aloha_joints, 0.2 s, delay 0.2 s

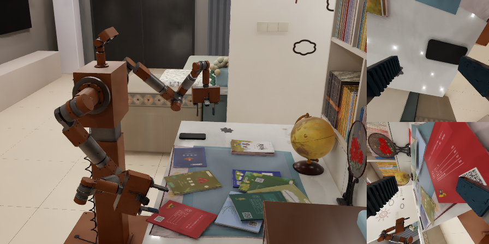R joints 120 -103 6 -126 43 132 1, 347 -454 86, 84 34 -41, -37 -17 -91, 88. L joints -134 -68 115 -111 -51 136 29, 468 411 153, 1 0 -100, -97 -26 -1, 88. Torso joints 65. Base. Head 0 52. Camera 584 -1724 877, -11 93 -34, 99 11 0
[-2.340, -1.193, 2.008, -1.942, -0.883, 2.377, 0.499, 1.00, 2.089, -1.802, 0.105, -2.203, 0.751, 2.298, 0.018, 1.00, 0.065, 0.000, 0.000, 0.000, 0.000, 0.908]

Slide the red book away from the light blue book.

[-2.340, -1.193, 2.008, -1.942, -0.883, 2.377, 0.499, 1.00, 2.123, -1.773, 0.005, -2.163, 0.642, 2.282, 0.027, 1.00, 0.065, 0.000, 0.000, 0.000, 0.000, 0.905]
